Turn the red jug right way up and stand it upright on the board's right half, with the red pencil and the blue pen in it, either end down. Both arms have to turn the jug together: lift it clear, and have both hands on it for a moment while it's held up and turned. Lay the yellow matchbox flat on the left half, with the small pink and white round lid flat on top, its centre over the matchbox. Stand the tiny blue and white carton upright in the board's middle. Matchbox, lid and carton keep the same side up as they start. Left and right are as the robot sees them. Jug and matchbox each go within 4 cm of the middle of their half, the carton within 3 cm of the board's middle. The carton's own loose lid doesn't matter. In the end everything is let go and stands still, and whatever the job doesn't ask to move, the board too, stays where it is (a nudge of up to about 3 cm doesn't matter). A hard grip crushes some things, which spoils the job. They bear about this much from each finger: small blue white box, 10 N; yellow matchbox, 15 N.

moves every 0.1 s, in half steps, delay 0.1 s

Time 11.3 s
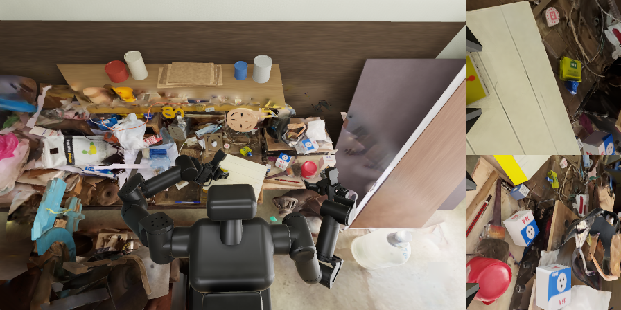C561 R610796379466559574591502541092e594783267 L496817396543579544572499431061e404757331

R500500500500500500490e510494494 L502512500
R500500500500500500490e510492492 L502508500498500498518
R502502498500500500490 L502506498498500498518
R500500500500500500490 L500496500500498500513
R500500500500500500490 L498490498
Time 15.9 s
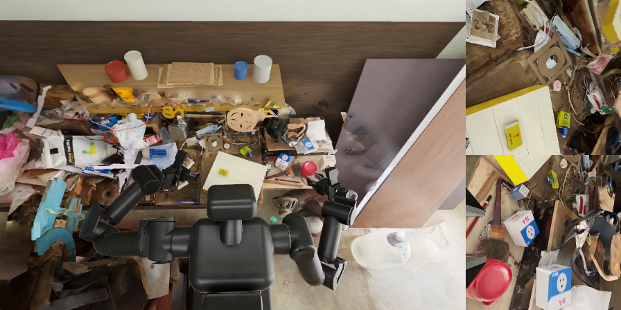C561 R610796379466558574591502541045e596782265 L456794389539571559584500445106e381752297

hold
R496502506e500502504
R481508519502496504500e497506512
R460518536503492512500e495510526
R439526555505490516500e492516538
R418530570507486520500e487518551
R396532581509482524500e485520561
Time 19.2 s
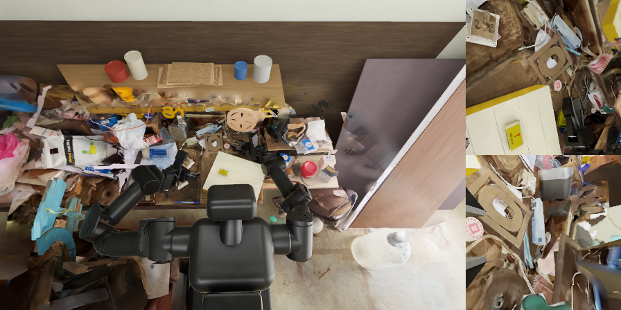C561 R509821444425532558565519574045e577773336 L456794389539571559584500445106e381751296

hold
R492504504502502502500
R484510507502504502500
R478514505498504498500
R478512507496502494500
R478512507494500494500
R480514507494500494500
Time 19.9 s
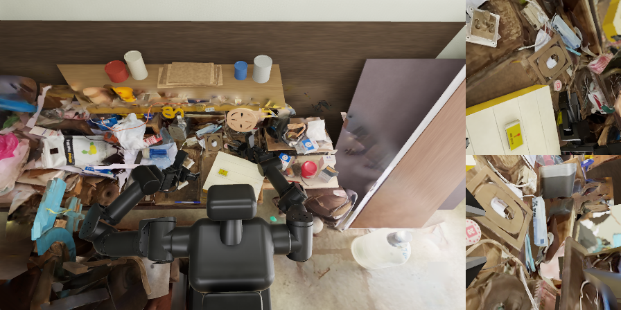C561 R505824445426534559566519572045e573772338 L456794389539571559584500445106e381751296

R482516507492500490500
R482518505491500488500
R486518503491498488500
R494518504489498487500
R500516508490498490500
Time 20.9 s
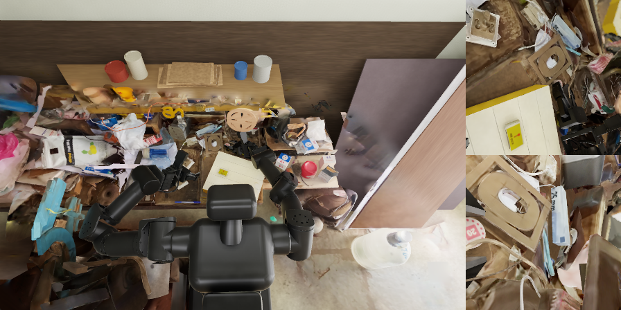C561 R500831449431550552568519571044e562764347 L456794389539571559584500445106e381751296

R502500502500500500486
R502502500500500500486
R504490498504502506490
R506480494508504510491
R516482491509504512493
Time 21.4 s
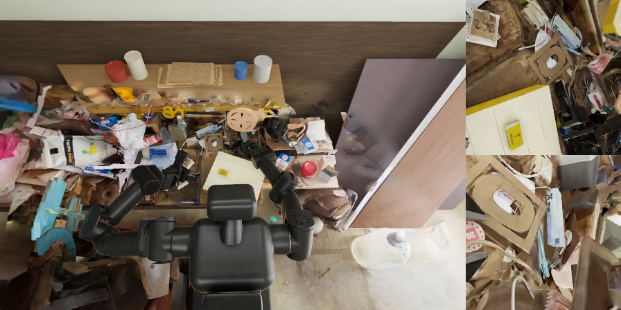C561 R500829449430548553567519571035e562763347 L456794389539571559584500445106e381751296

R517482489509504512493
R521484489508506510490
R523484489508504510490
R524486491508504508490
R524488491508504506490
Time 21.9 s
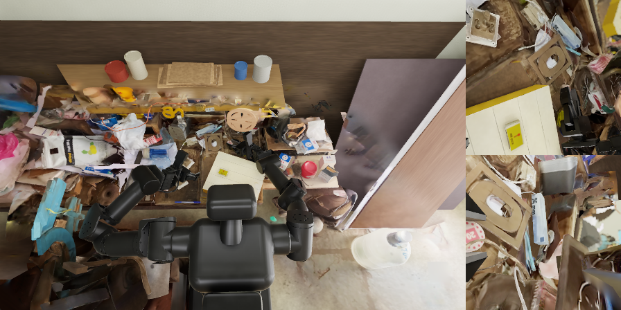C561 R504823447428535559568520571035e573770340 L456794389539571559584500445106e381751296

R524486491508504506490
R524486491508506506490
R523484489506504504490
R521486487504502504490e535500488
R523484489
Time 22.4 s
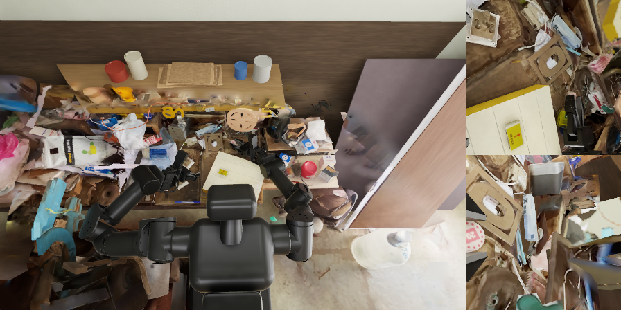C561 R509818445428527564569519570035e580772335 L456794389539571559584500445106e381751296

R519484487500500496490
R515478487498502494490
R511480485496502492490
R505480482494504490490
R501478482494506490490
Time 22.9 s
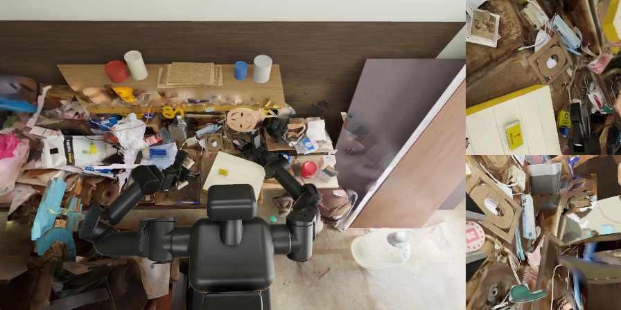C561 R513813442431532565572517568035e590771333 L456794389539571559584500445106e381751296

R497476480494508490490
R497478482494510490490
R493476482494508490490
R493478482494508490490
R493474484496510490490
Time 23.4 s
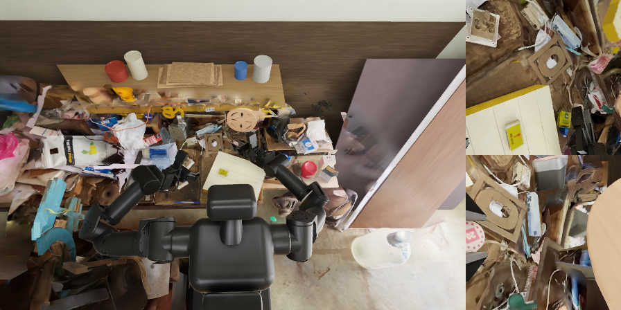C561 R512809437439542568578514561035e595769332 L456794389539571559584500445106e381751296

R493474484496510490490
R493474484494510490490
R495472486495510488490
R494478494498506494490
R494488500
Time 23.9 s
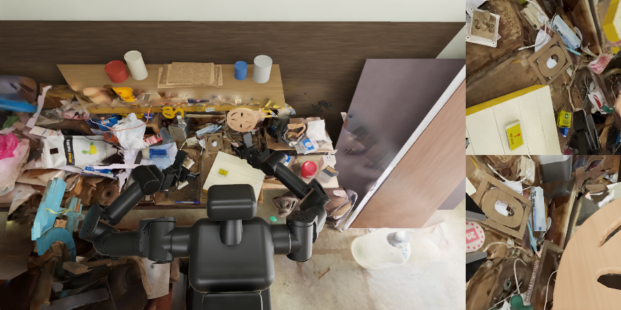C561 R511804433452552571585508552035e596767333 L456794389539571559584500445106e381751296

hold
hold
R489502481500496502490e506500494
R463506432498484504490e521500483
R436516371494472508490e536500470
R426522332490466510490e544498464
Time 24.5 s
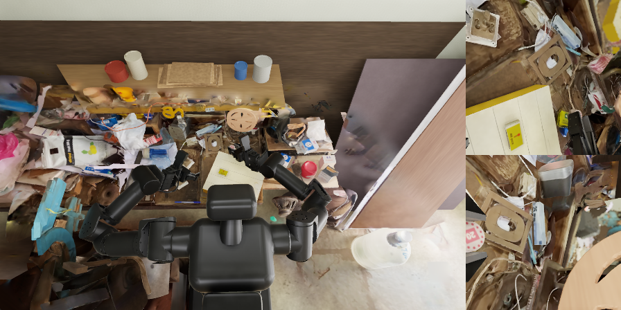C561 R505803423446550567581510558035e598767331 L456794389539571559584500445106e381751296

R438524333486468509490e540498464
R462514382490478508490e527498475
R486506449496490504490e513498489
R499504488
hold
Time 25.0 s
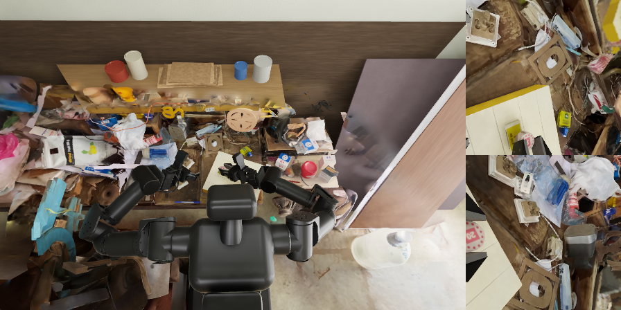C561 R494806396431551551567520571035e605766325 L456794389539571559584500445106e381751296

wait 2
R502510498500488500490
R504518498500474500490
R510522504500470498490
R508520506502470498490
R506516506502482498490
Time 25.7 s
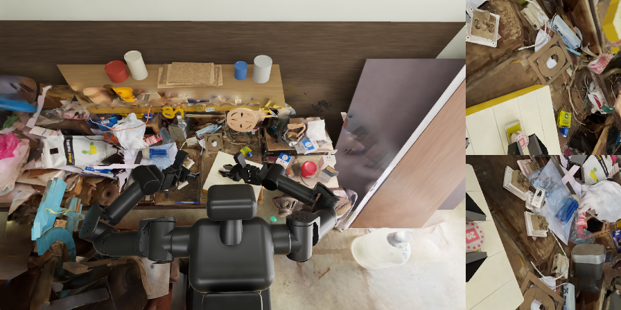C561 R494809394423550539554521581035e606764327 L456794389539571559584500445106e381751296

R504512506500492498490
R500510502
R500508504
R500506502500500500514
R498502500500500500512
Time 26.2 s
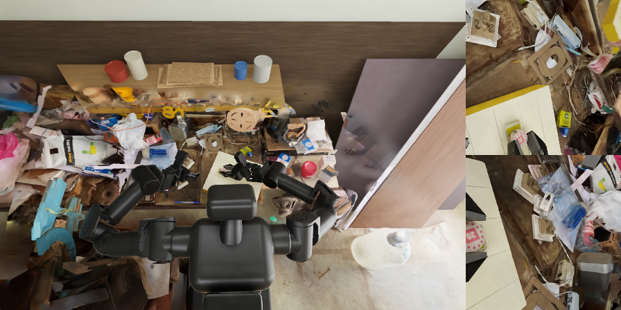C561 R495812395420551532547520586036e606763329 L456794389539571559584500445106e381751296

R502492498500500500509
R504482496
R508474498
R508470500
R510470500502498496493
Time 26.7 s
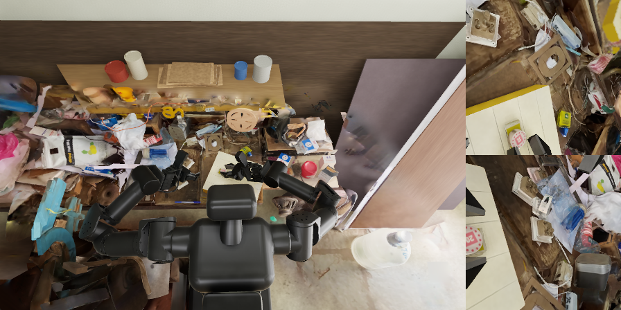C561 R495810394420551531547521586046e607762328 L456794389539571559584500445106e381751296

R512472503502498494493
R512470505502494490495
R514472503501492486500
R514470507501488480500
R516472507501486474500
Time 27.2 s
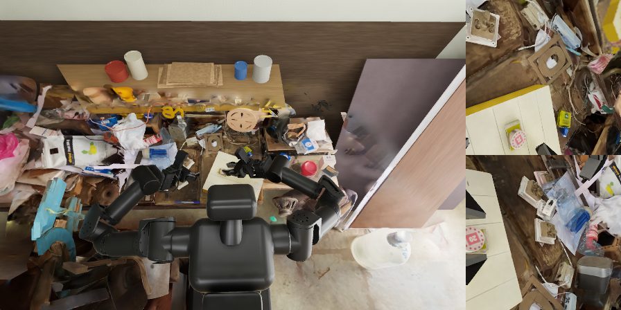C561 R499804394424559527544517588040e609756332 L456794389539571559584500445106e381751296

R514470509501484474500
R512470507501482474500
R508480508501490484500
R500486508
hold
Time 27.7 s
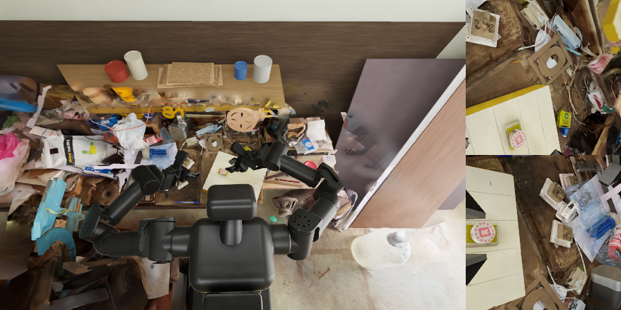C561 R502799395434573518536509593040e606748340 L456794389539571559584500445106e381751296

hold
hold
R504502504e500498500
R515508515502498498500e504496498
R537516530506498494500e510492496
R558524541506496490500e516488493
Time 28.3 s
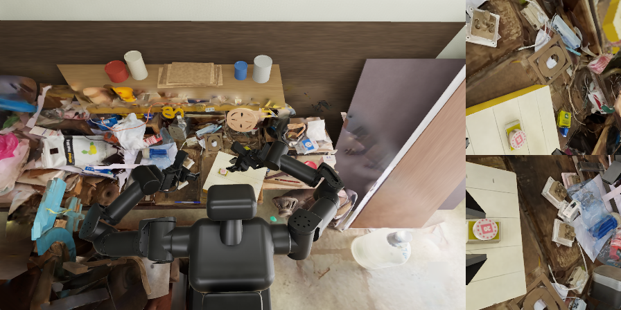C561 R504800396435574518535508593040e606747340 L456794389539571559584500445106e381751296

R578530548507494488500e518486491
R594534549507492484500e523484489
R612538544505490478500e525482487
R622538536503488476500e525480487
R633536527499488472500e525480485
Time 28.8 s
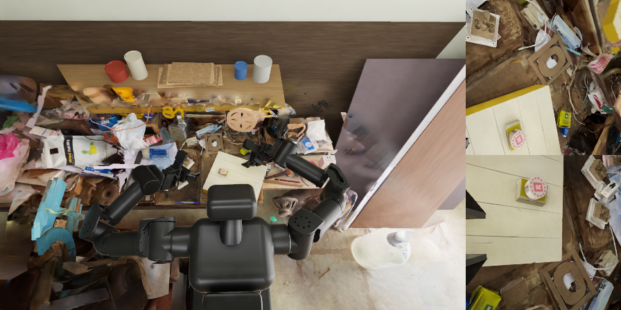C561 R527808407444581516526499597040e611744338 L456794389539571559584500445106e381751296

R639536517497488470500e523482485
R634530507495488470500e523484485
R628526498491490472500e519484485
R608518495493492476500e515488489
R584512494495494480500e512490491
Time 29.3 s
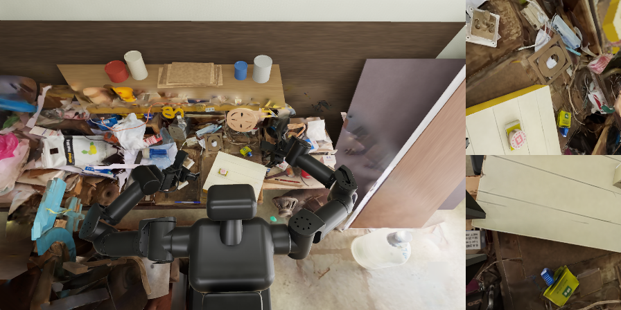C561 R558816409464593507514498599040e616740334 L456794389539571559584500445106e381751296

R550506494495496488500e506494494
R520500499e502498498
R506498502
hold
hold
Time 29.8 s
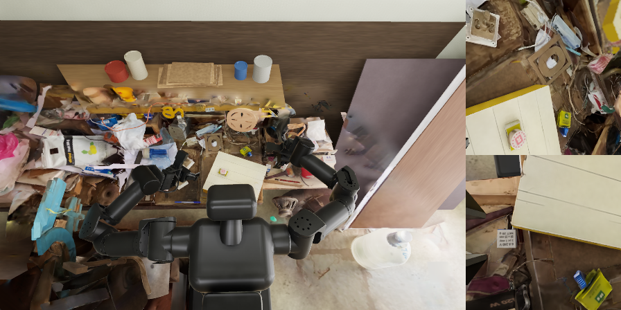C561 R569818408473596502511501599040e618739333 L456794389539571559584500445106e381751296

hold
R498510504502502498500
R496522504500502496500
R492528500498500496500
R492530502498502494500
R492532502500502494500
R488532499500500496500
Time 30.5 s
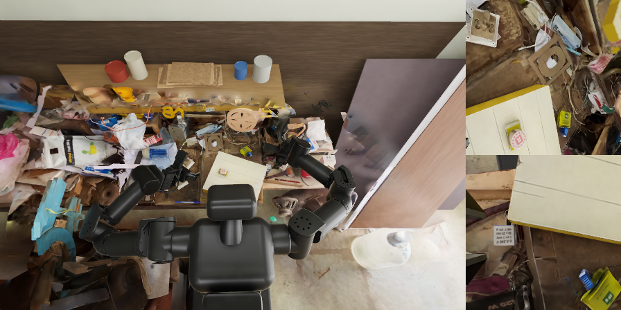C561 R568823409476597503513500599040e615741335 L456794389539571559584500445106e381751296

R492532500498502496500
R492530502
R492530500
R492532500
R492530498
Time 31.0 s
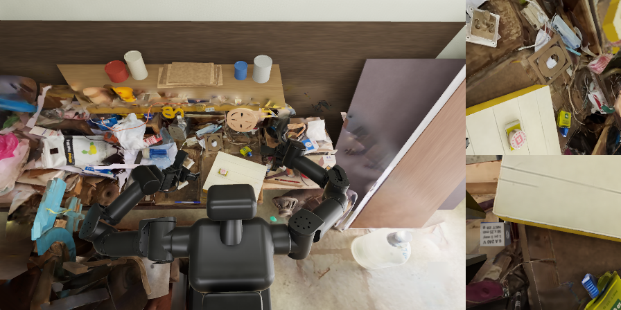C561 R566829409478598503514500599040e612744337 L456794389539571559584500445106e381751296

R490528498
R494524500
R494520500
R498512498500500498495
R498506498500500498495
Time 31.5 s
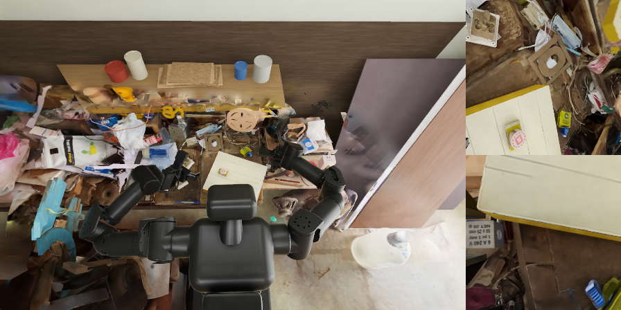C561 R565835410479598503514500599039e609746338 L456794389539571559584500445106e381751296

R498502498500500500495
R496502500500498500495
R498502500500498500495
R498502498500500500495
R500500500500500500495
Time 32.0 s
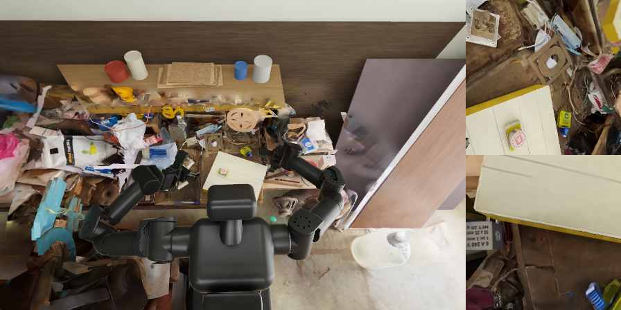C561 R565836409479598503513500599031e609747338 L456794389539571559584500445106e381751296

R498500500500500500495
R500500500500500500495
hold
R502490500500500500495
R502480502500500500508
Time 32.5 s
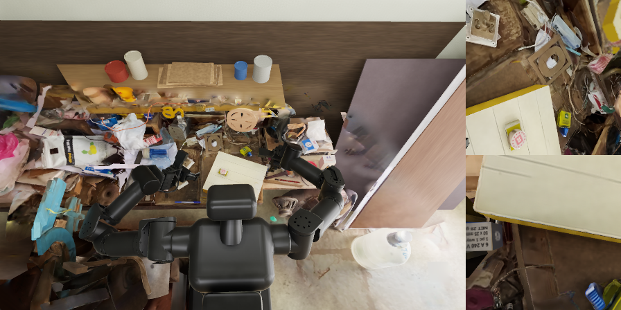C561 R565836409479598503513500599028e609747338 L456794389539571559584500445106e381751296

R504474504
R504472506
R502470504500502500500
R502470504
R500470504502504500500
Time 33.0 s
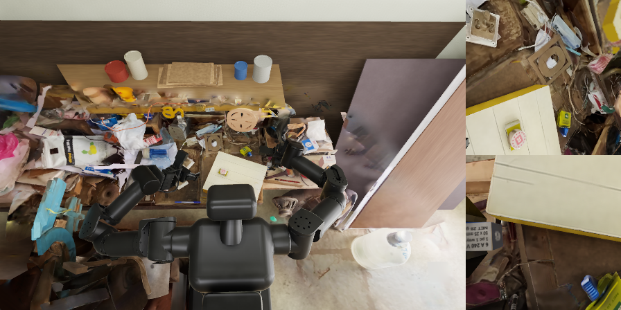C561 R565830410480598502514500599028e611744338 L456794389539571559584500445106e381751296

R502470502
R498470502500504500500
R500470502500506500500
R498470504502506502500
R500470502
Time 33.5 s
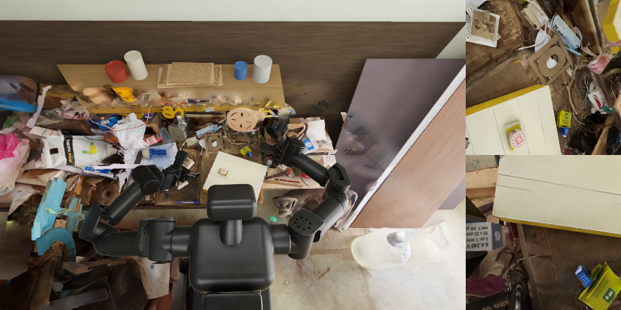C561 R565823410480598503518500598028e612741338 L456794389539571559584500445106e381751296

R502470502500504500500
R500470502500506500500
R498470504
R500470502502504500500
R500480502
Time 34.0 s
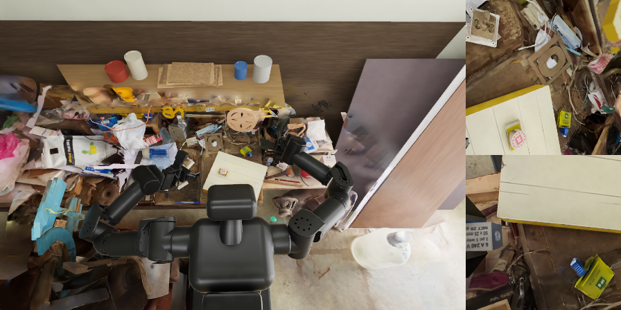C561 R565817410480598504522500598028e614739338 L456794389539571559584500445106e381751296

R500492502
hold
hold
R460492496500492502500e489496511
R367476475500470506500e462486540
R279460441502444506500e431470569
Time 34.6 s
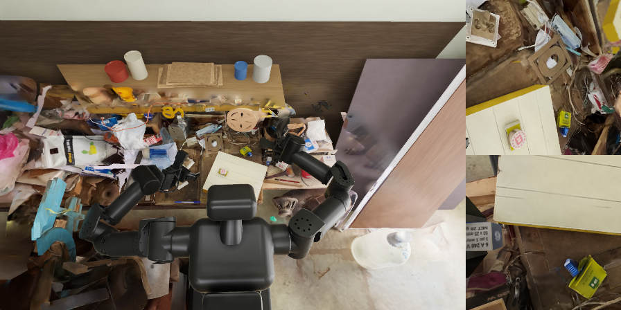C561 R559814409479598503519501598028e612737340 L456794389539571559584500445106e381751296

R260452406504430502500e412454578
R313460395502436494500e417446566
R394476423502458492500e440458541
R462490468502482496500e475480517
R496498496
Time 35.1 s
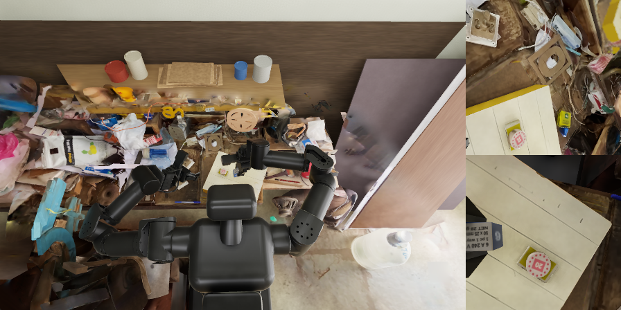C561 R515806388480598494473500596028e595729354 L456794389539571559584500445106e381751296

hold
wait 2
R502508502
R502518502
R500526500
R500528498
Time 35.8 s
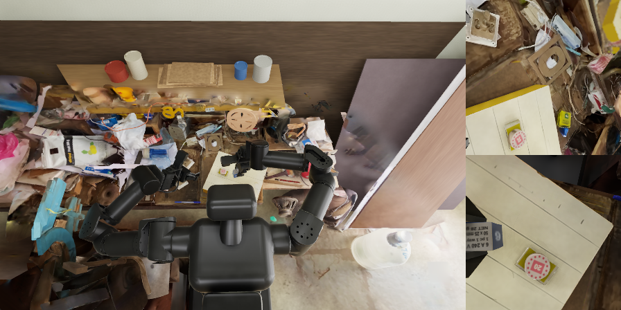C561 R516808388480598494472500596028e595729354 L456794389539571559584500445106e381751296

R498528498
R500528498
R498522498
R500518498
R498514500
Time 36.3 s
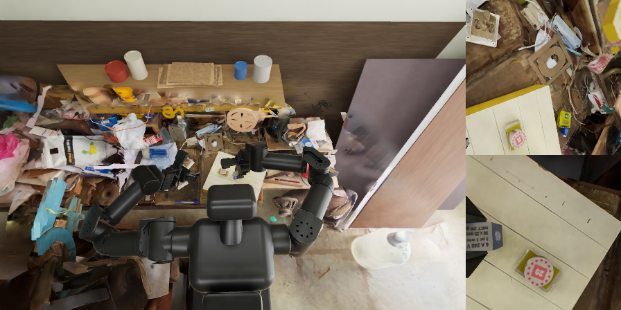C561 R516814388480598494472500596028e594732354 L456794389539571559584500445106e381751296

R500514498
R498510498500500500525
R498506498500500500525
R498492500500500500517
R500480500500500500505
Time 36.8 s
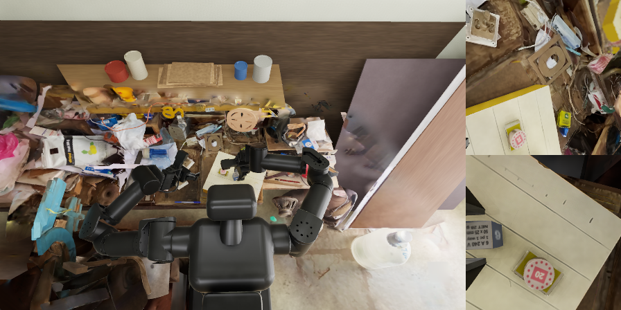C561 R516816388480598494472500596049e594733353 L456794389539571559584500445106e381751296

R498470500
R500468502
R500468500502502500540
R500468500502504500540
R500470496502510502540
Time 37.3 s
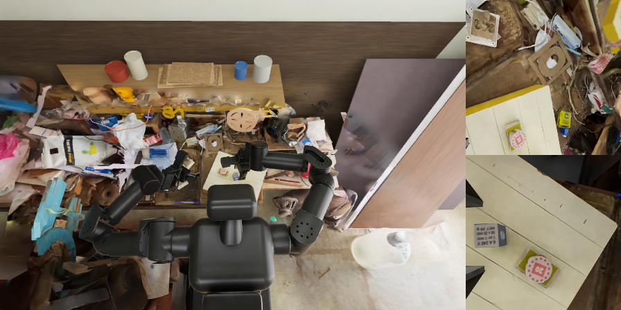C561 R516810388480598494473500596065e595730354 L456794389539571559584500445106e381751296

R504470494502516504523
R504474490504522506512
R507478486504528506500
R507478482502530508500
R507478482504532510500
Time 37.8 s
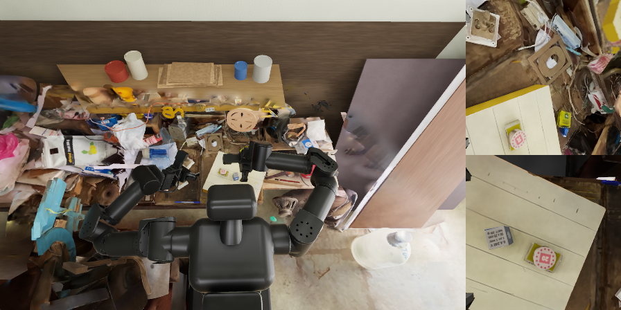C561 R518802386476597502493496600106e598732351 L456794389539571559584500445106e381751296

R503488488502520506500
R496498492
R496502498
hold
hold
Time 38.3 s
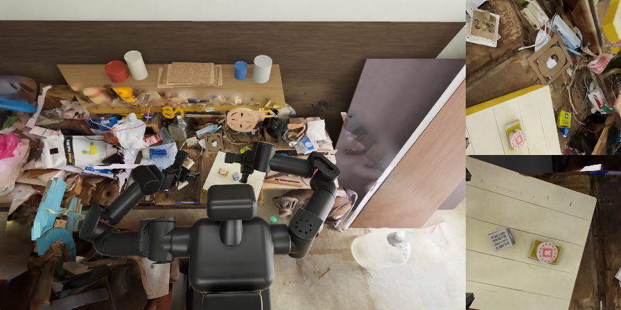C561 R518800385474596506505495600106e600737349 L456794389539571559584500445106e381751296

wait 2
Re502502498
R500502504498504506500e506512492
R499502512497512512500e513524485
R505506520497520516500e519534475
R513510527495524522500e524544467
R524516533493530524500e530550455
R544522538495536522500e533552448
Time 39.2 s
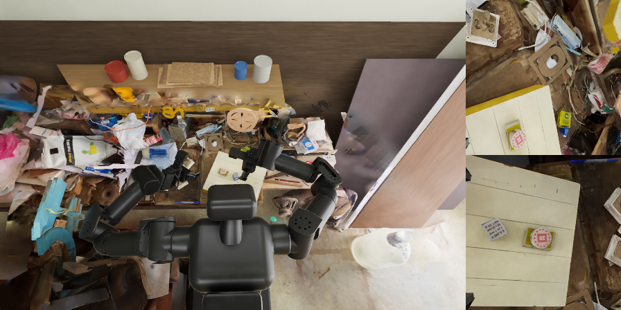C561 R519800390461592508520499598106e604745343 L456794389539571559584500445106e381751296

R562528541495540522500e535552438
R586534544493546522500e537550430
R610542541493550518500e540544424
R634548537495552512500e540536418
R655552528496554508500e540528416
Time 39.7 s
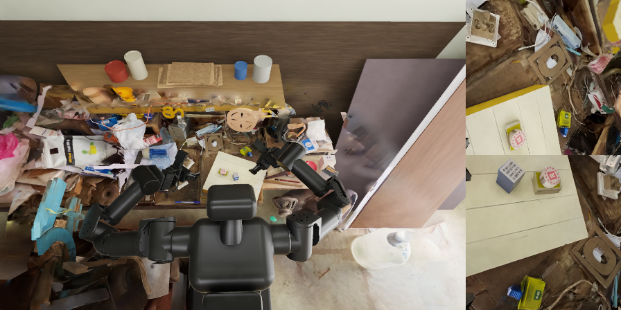C561 R539807402451584524556509583106e612756327 L456794389539571559584500445106e381751296

R671552518496554504500e540518414
R682548507496552500500e538508418
R685542493498548496500e536500420
R681534483498544492500e532492425
R671526476498540490500e529486435
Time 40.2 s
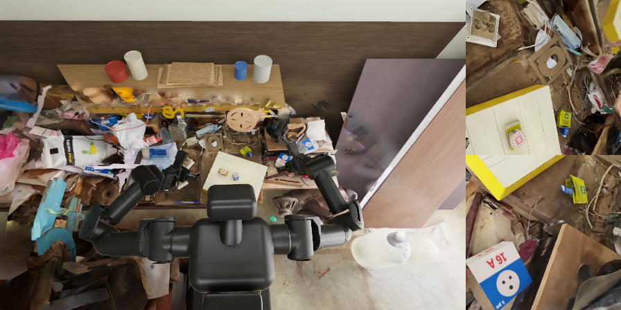C561 R584818405466584543586510549106e622759307 L456794389539571559584500445106e381751296

R657514476501536488500e525482443
R635508473501530488500e520482453
R609502475500522490500e516484463
R579500480500516492500e511486475
R549498488500510494500e507490484
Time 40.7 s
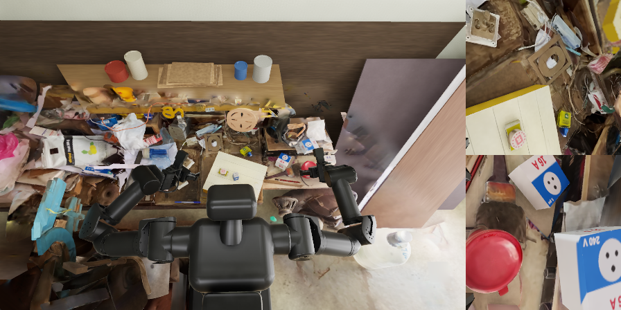C561 R618820400486586550597501524106e627756296 L456794389539571559584500445106e381751296

R518500495e502496494
R504500498
hold
hold
hold
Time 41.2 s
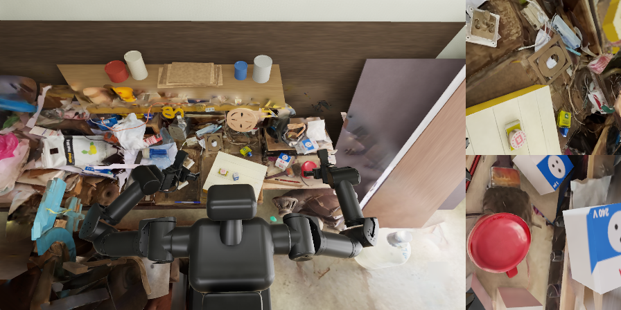C561 R622820399489586550598500521106e628754294 L456794389539571559584500445106e381751296

hold
R502506508498492500500
R505514516496484500500
R511516521494482496500
R509516522494482496500
R505518522494484498500
R507518520494486498500
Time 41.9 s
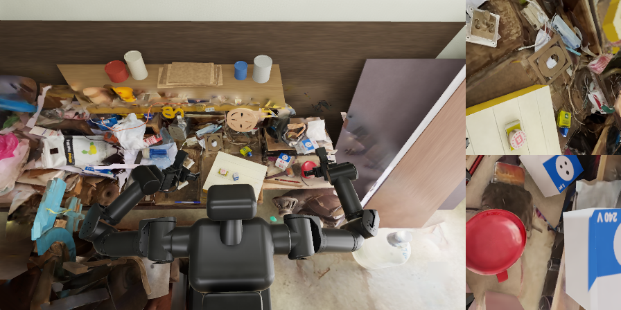C561 R623824402484588545594500534106e629751300 L456794389539571559584500445106e381751296

R503520518494490498500
R499524514496494498500
R495524512496496498500
R496524508
R496518506
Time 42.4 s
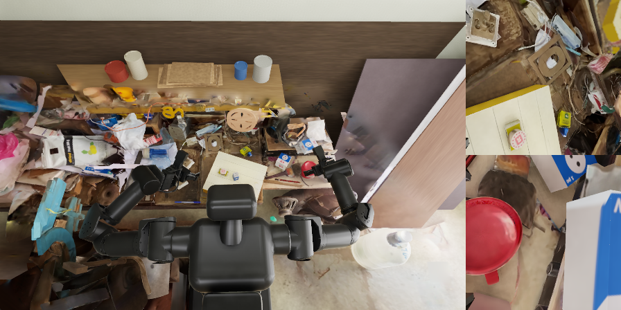C561 R624831406483590539591500541106e626753307 L456794389539571559584500445106e381751296

R498516504
R500508502498500500464
R498502502498500500464
R500498502500500500472
R500500500500500500489
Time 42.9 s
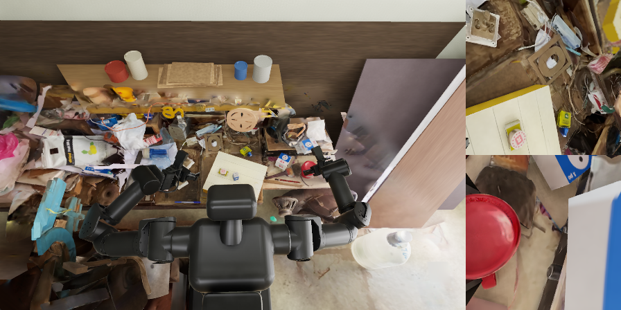C561 R623833406483591538591500541082e625754309 L456794389539571559584500445106e381751296

R500502500500500500489
R500500500500500500489
R500490498
R502480496
R504472496
R504472496
R502472496502500502490
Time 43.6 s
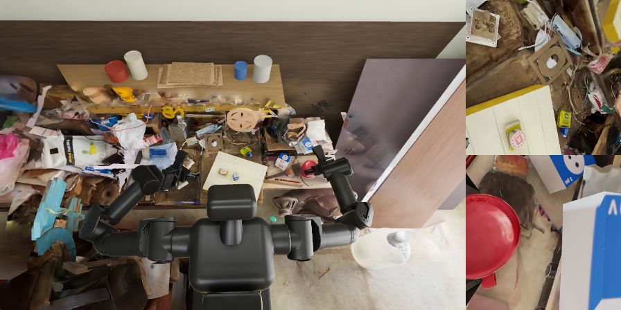C561 R623829406482591538591500541082e626752308 L456794389539571559584500445106e381751296

R502472496504498504490
R500474494506494506490
R494474492508492508490
R492478490509490512490
R490478490511486517490
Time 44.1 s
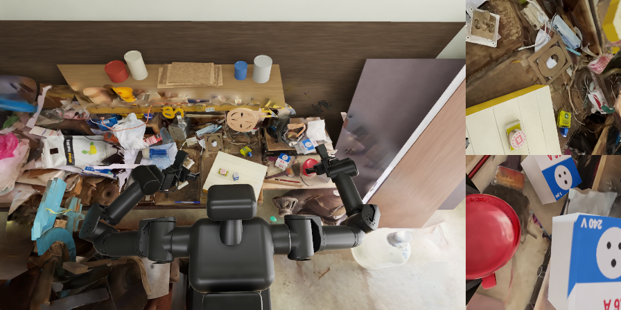C561 R622822405475587542589504546082e629749304 L456794389539571559584500445106e381751296

R491482488513486519490
R491484488515486521490
R489486485515484521490
R489486487515484521490
R489484489515484521490
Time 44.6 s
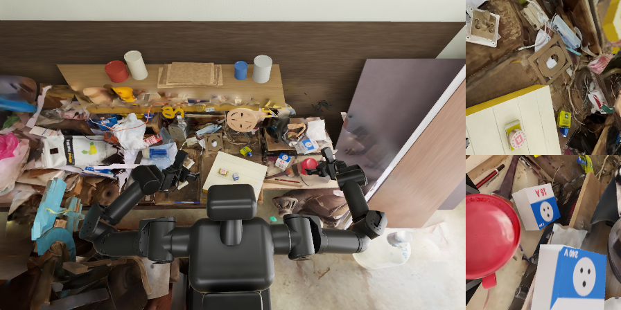C561 R617816403452573548579512560082e631747297 L456794389539571559584500445106e381751296

R487484489517484523490
R486482491517484523490
R486484491517484523490
R494490498509492512490
hold
